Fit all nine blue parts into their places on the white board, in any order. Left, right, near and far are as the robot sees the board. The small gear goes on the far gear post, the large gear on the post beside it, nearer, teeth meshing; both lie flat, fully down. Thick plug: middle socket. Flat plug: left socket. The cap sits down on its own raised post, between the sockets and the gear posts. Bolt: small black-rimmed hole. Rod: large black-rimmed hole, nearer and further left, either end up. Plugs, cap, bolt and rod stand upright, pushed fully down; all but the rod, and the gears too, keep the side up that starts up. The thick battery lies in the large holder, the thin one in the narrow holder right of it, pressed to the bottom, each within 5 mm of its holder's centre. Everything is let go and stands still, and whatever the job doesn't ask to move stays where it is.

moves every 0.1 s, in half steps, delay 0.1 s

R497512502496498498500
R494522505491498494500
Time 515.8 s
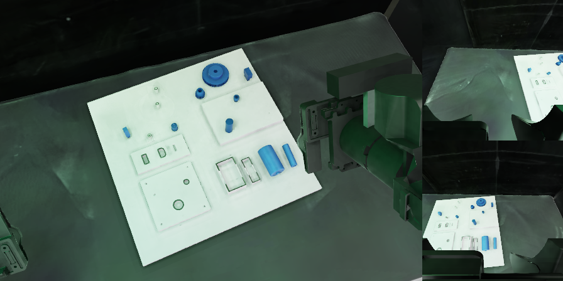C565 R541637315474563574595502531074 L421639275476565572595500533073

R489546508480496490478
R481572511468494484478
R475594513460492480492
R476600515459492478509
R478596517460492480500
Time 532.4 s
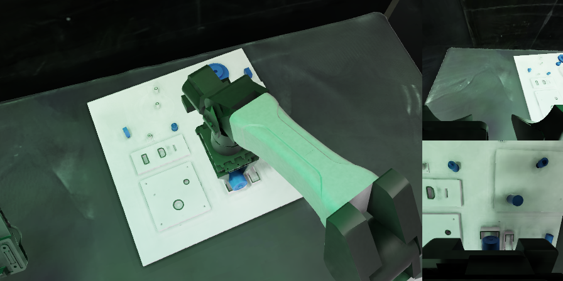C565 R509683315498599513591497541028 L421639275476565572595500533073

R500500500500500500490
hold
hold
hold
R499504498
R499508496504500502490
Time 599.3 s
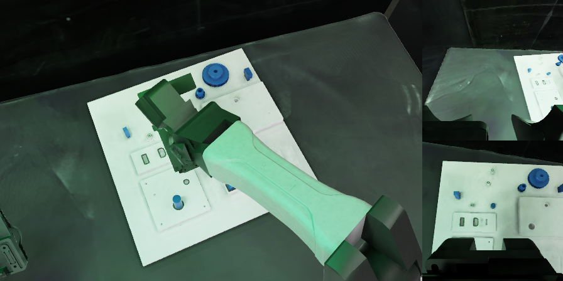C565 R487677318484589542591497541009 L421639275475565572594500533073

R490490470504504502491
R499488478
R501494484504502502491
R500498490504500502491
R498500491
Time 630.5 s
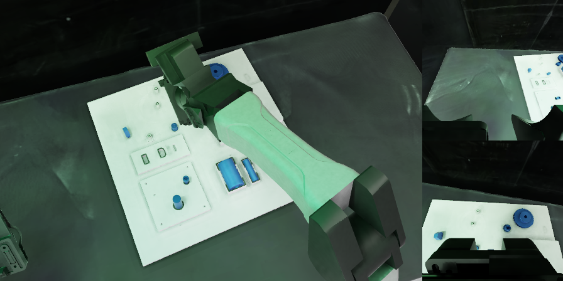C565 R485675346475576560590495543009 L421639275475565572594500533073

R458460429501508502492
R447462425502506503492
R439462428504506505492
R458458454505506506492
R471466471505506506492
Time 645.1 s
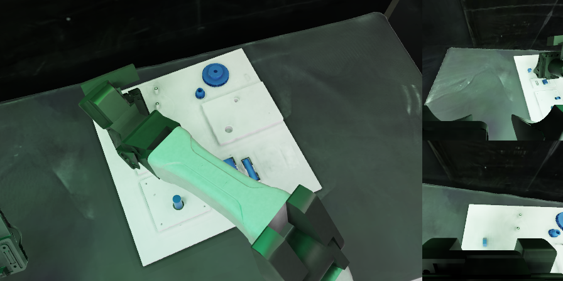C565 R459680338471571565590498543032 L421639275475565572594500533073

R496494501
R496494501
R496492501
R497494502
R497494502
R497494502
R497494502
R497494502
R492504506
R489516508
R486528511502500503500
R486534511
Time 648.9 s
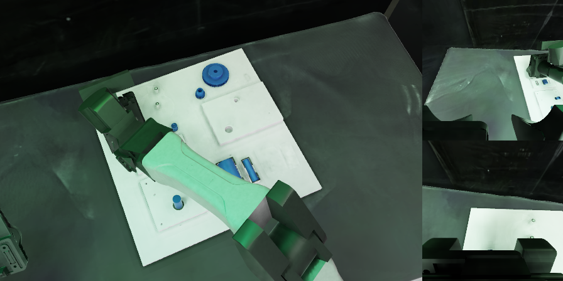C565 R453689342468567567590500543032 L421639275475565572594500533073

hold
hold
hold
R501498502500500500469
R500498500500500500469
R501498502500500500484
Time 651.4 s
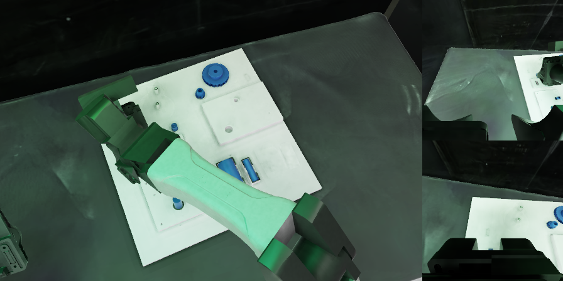C565 R461680330474573563590495543006 L421639275475565572594500533073

R521470485503508500494
R514466489504506505494
R509456496506506508494
R505460496506504508494
R501460502509504508494
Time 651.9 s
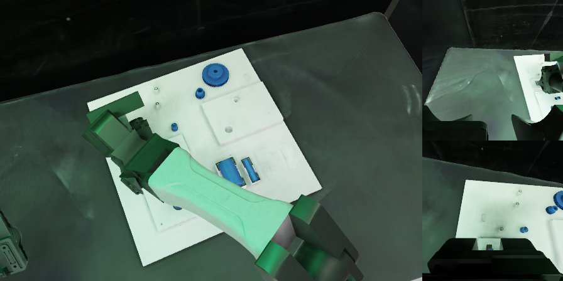C565 R465686325480577560590491542006 L421639275475565572594500533073

R501462502509504508494
R500464500508504507494
R503466500505502506494
R503472500505502506494
R502478499504502505494
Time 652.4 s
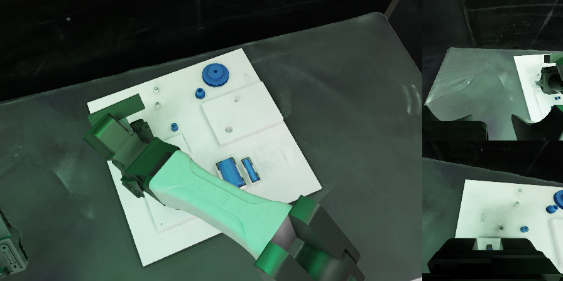C565 R465686325480576561591491541006 L421639275475565572594500533073

R502482499
R502482499
R502482499
R502482499
R502482499
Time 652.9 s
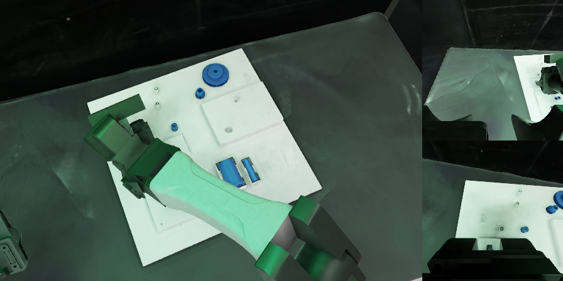C565 R465687326479576562591491541006 L421639275475565572594500533073

R502482499
R502482499
R502482499
R503482500
R503482500
R502482499
R501482502
R501482502
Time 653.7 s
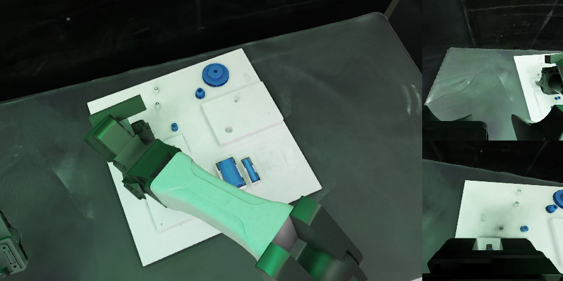C565 R465687325479576562591491541006 L421639275475565572594500533073

R501482502
R500482500
R500482500
R501482502
R501482502
R501482502
R500482503
R500482503
R500484503
R500482503
R500482503
R500482503
R500482503
R500482503
R498484501
R498484501
R500488503
R501494502
R501496502
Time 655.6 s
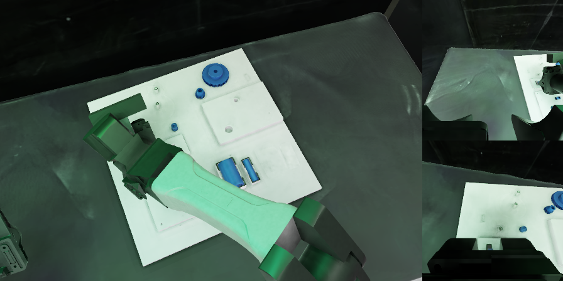C565 R466685325479575562591492541006 L421639275475565572594500533073

R500496500
R498494501
R500494503
R495500504
R492504506
R494510505
R494514505
R495520504498500501494
R498528501496500498494
R500534500
R499540498495500496494
R500544497494500495494
R500550497494500495494
R502556496492500493494
R502562496493500490494
R504566495493500490494
R504572495490498490494
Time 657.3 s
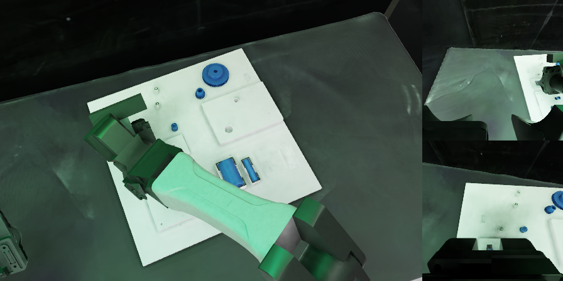C565 R465685325478575563591493540006 L421639275475565572594500533073

R504576495490498490494
R504578495490498490494
R504572495492500489494
R505578494490500487494
R507584492490500487494
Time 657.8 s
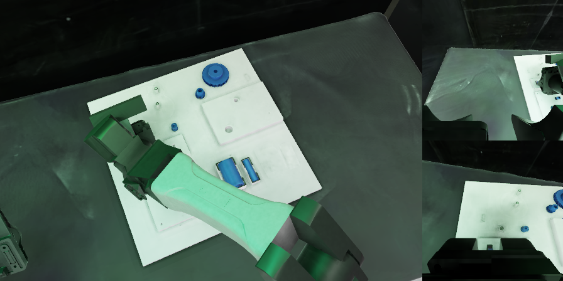C565 R465687325479575562591492540006 L421639275475565572594500533073

R500500500500500500494
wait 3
R500510500
R502516499498500497494
R502518499
R502522499
R502528496496500495494
R503530498496500495494
R503536498495500494494
R504542495495500494494
R504542495495500494494
R505548494494500492494
R505554494493500490494
R505556494493500490494
R505558494491500492494
R504562492491500492494
R501562492491500494494
R498560491489500496494
R497560492489500496494
R495560494492498496494
R496560498494498495494
R496560498494498495494
R498560501495498494494
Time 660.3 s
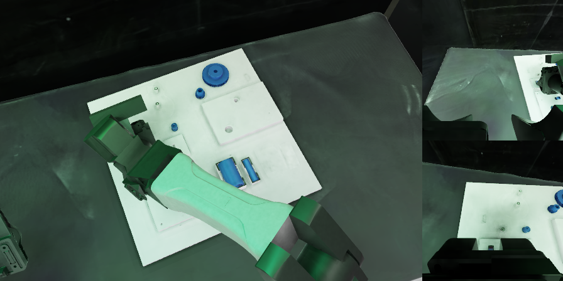C565 R464687326478575563591494540006 L421639275475565572594500533073

R498560504497498492494
R498560504497498492494
R498560504497498492494
R500564500496498491494
R502566496493498490494
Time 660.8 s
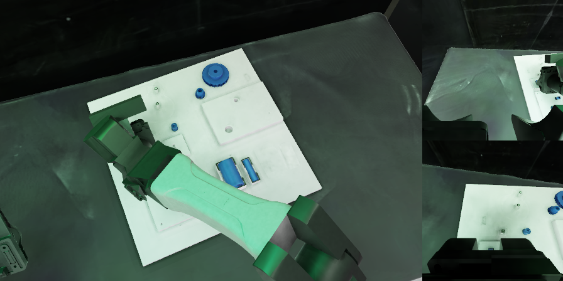C565 R464687327478574564592493540006 L421639275475565572594500533073

R504564495493498490494
R505562494494498492494
R505554494498498497494
R508548494498498501494
R500500500500500500494
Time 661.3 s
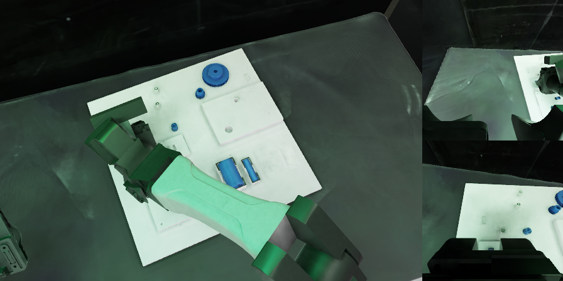C565 R464688326477573565592494539006 L421639275475565572594500533073

R500500500500500500494
hold
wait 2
R501508502
R503512500502500503494
R504516499
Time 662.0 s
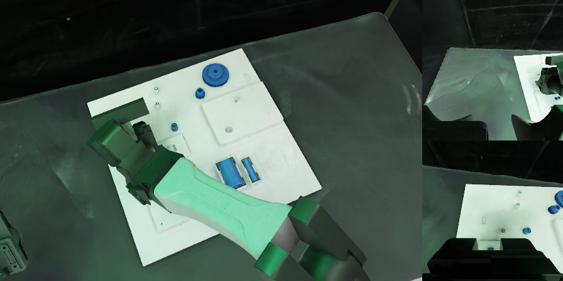C565 R464688326476571566592495539006 L421639275475565572594500533073

R508518497500500503494
R509522496500498503494
R509526496
R510530493496498501494
R511534492
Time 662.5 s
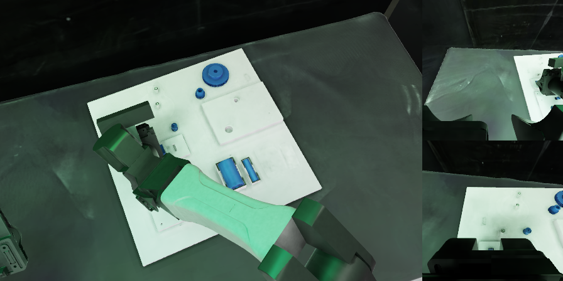C565 R464688326473568568592498539006 L421639275475565572594500533073

R512540489492498496494
R516544488490498493494
R515546486490498493494
R518552484488498491494
R520558483487498490494
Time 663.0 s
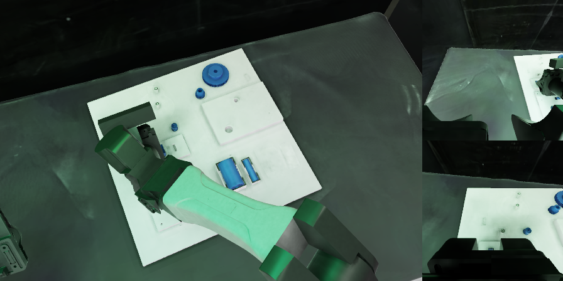C565 R464688326472567569592498539006 L421639275475565572594500533073

R521558482486498488494
R523564481485496486494
R523568478484496485494
R525570477484496485494
R527576475481496484494
R528580474480496483494
R528582474480496483494
R500500500500500500494
hold
R503506498
R503506498
R505512496
R506516495495500496494
R508520494495500496494
R508524494494498495494
R510530493494498495494
R511534492492498493494
R513538490491498492494
R513542490491498492494
R514546489490498490494
R517550490490498490494
R519554489489498488494
R519560489489498488494
R520564487488498487494
R522568486485498486494
R524572485485498486494
R524576485485498486494
R525582484484498485494
R529588481482498483494
R530594480481498481494
R531598477480498480494
R531600477480498480494
R532604476480498480494
R534610475477498479494
R535614474476498478494
R537618473476496478494
R500500500500500500494
hold
R503506498
R503508498
R505512496
R505516496495500496494
R506522495495500496494
R508526494494498495494
R510530493494498495494
R510534493492498493494
R511540492492498493494
R514544492491498492494
R516548491490498490494
R517552490490498490494
R517556490489498488494
R519560489489498488494
R520564487488498487494
R522570486488498487494
R523574488485498486494
R525578487484498485494
R525584484484498485494
R527588483482498483494
R529594481481498481494
R530600480481498481494
R532600479480498480494
R533606478479498478494
R534612475479498478494
R534612475477498479494
R537618473476496478494
R539624471475496476494
R500500500500500500494
hold
R503506498
R503508498
R503512498
R505516496496500498494
R506522495495498496494
R508526494494498495494
R508530494494498495494
R510534493492498493494
R511538492492498493494
R511542492491498492494
R514548492491498492494
R516552491490498490494
R517556490489498488494
R519560489489498488494
R519564489488498487494
R520570487488498487494
R522574486486498485494
R524578485485498486494
R525584484484498485494
R527588483482498483494
R529594481481498481494
R529598479481498481494
R529600479480498480494
R532606476479498478494
R532612476479496478494
R532612476479496478494
R534618472476496478494
R536624471475496476494
R500500500500500500494
R500500500
R503506498
R503508498
R503508498498500497516
R503508498498500497516
R502508496497500500515
R493508498
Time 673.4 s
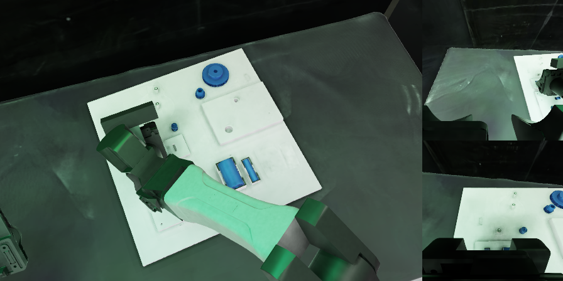C565 R466688327474567569593497537023 L421639275475565572594500533073

R495508496
R495508496
R495508496
R495508496
R495508496
R495508496
R496508498
R496508498
R496508498
R496508498
R496508498
R498508497
R498508497
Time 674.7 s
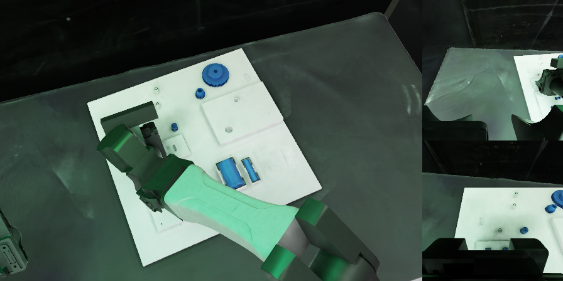C565 R465688327473567569593498538022 L421639275475565572594500533073

R496490498500498503500
R494472499502498506500
R494442502506498508514
R492414503508498511514
R519398526505500506505
R542392546502502503500
R554406569500502500500
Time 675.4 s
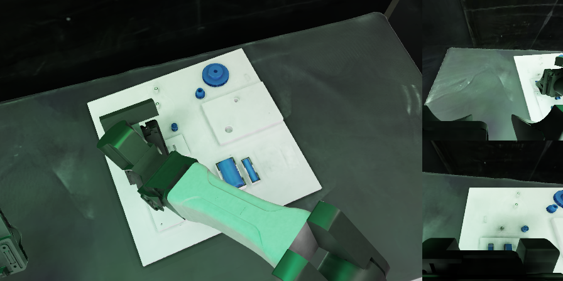C565 R466684325470570565591501541035 L421639275475565572594500533073

R563420585499502498500
R560434578499500496500
R533448555
R523476541502494496500
R523498535498494491500
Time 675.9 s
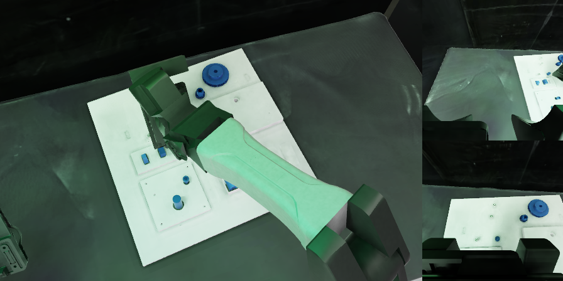C565 R478674337473574561593503538035 L421639275475565572594500533073

R520504530498494491500
R519514536500498490500
R520526530500500490500
R513530525500500490500
R511530522500500490500
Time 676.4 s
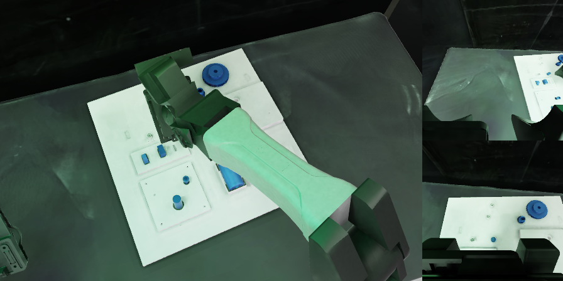C565 R480675339472577557592503540035 L421639275475565572594500533073

R511524522503500490500
R512524523503502490500
R512524523503502490500
R511530522503502490500
R511528522503502490500
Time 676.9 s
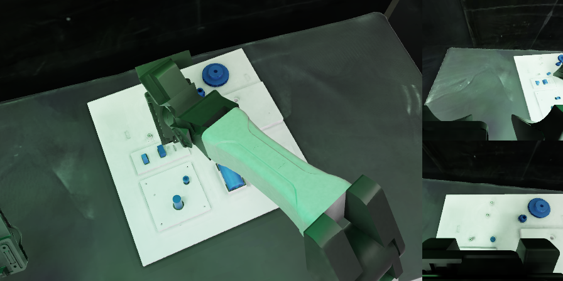C565 R480678339473578556591503541035 L421639275475565572594500533073

R511522519503502490500
R513520518503502490500
R513518518503502490500
R513518518503502490500
R513518518503502490500
R513518518503502490500
R513518518503502490500
R512514516502502493500
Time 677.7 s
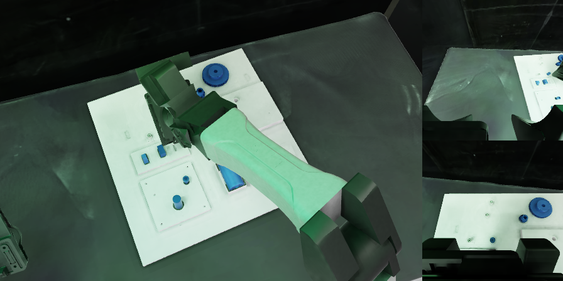C565 R481681339473579556591502541035 L421639275475565572594500533073

R509502516504502495500
R504490512
R500486510
R499488508
R500490507
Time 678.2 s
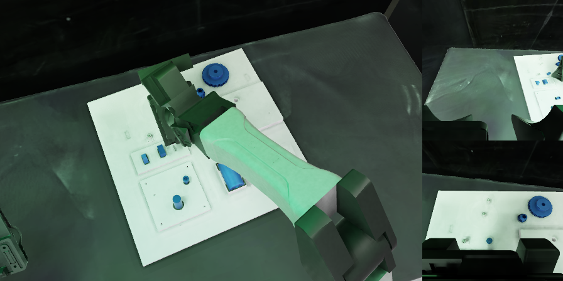C565 R482682340475579556591500541035 L421639275475565572594500533073

R500490507
R500492507
R500492507
R500492507
R500492507
R502492506
R501494504
R501496502
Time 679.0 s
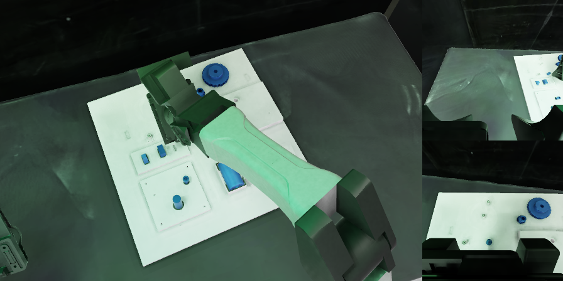C565 R482681341475579557591500541035 L421639275475565572594500533073

R501496502
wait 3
R495510506
R491522512503500500500
R493524510
R493528508
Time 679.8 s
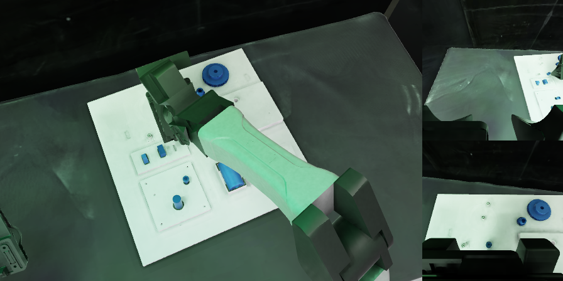C565 R481683343475578558591499540035 L421639275475565572594500533073

R493526508
R492524509
R490520510501500502500
R492512509
R492508509
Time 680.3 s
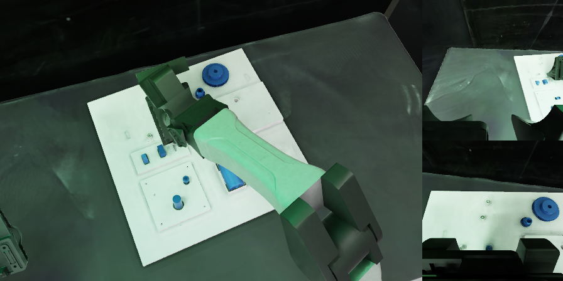C565 R480688344476579557591499540035 L421639275475565572594500533073

R491510512504500502500
R491512512
R493512508
R496508505
R495502504
